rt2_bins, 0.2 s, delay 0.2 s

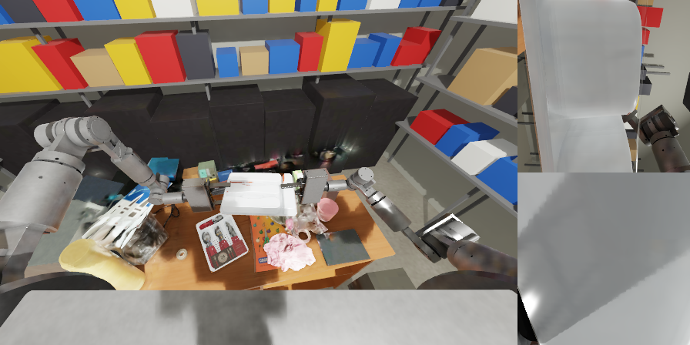R 517 -89 418, -9 100 0, -7 0 -100, 37. L 499 137 419, 9 -100 0, 7 1 100, 96. Base. Camera 58 2 1006, 69 2 -72, 0 -100 -2

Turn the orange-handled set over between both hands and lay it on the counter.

0 130 100 127 128 128 126 201 128 128 128 128 128 128 1 128 128 126
